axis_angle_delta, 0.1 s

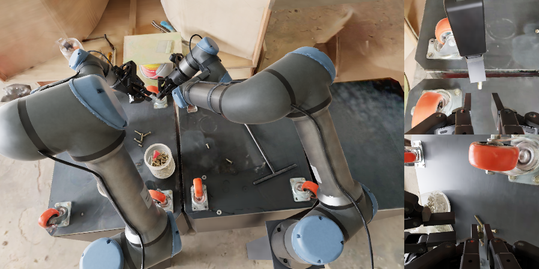R 624 144 145, -16 70 -70, 0 -70 -71, 9. L 619 191 158, -1 -61 -79, -100 0 1, 25. Camera -16 11 1074, 43 -3 -90, -10 -100 -2

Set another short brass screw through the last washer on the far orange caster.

right position: 0.0 0.0 0.0; gripper: 0.0
left position: 0.1 0.3 0.4; rotation: 0.57 -0.79 0.23 0.3; gripper: 2.5
